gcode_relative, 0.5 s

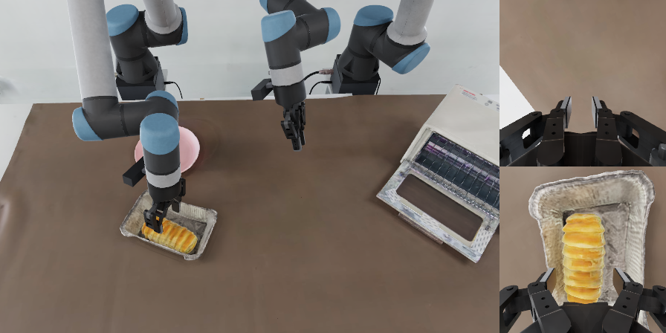R 647 -223 84, 20 -10 -98, -87 45 -22, 68. L 499 113 204, 47 21 -86, -84 39 -36, 26. Camera 1055 -31 905, -57 2 -82, 3 100 1

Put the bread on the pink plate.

T1 G91 G1 X5.5 Y-0.2 Z-28.6
T2 G91 G1 X0.0 Y-0.1 Z-0.9 A0.0 B0.0 C0.0 S26.1
